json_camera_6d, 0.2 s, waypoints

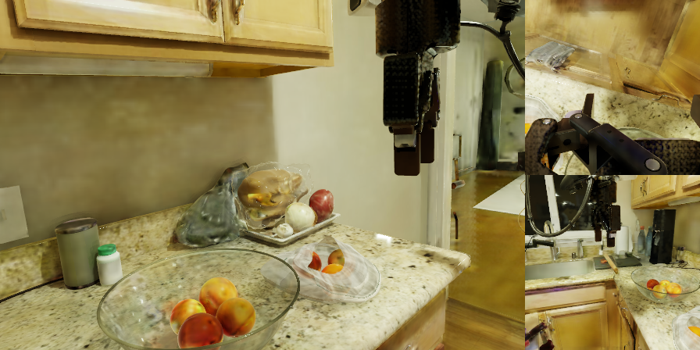R 157 -6 363, 7 99 14, -54 15 -83, 88. Camera 364, -7 -98 -18
{"arm": {"position": [0.157, -0.006, 0.363], "rotation": [0.839, 0.023, -0.544, -0.541, 0.155, -0.827], "gripper": 0.088}}

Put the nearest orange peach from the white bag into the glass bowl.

{"arm": {"position": [0.152, 0.002, 0.422], "rotation": [0.839, 0.023, -0.544, -0.541, 0.155, -0.827], "gripper": 0.088}}
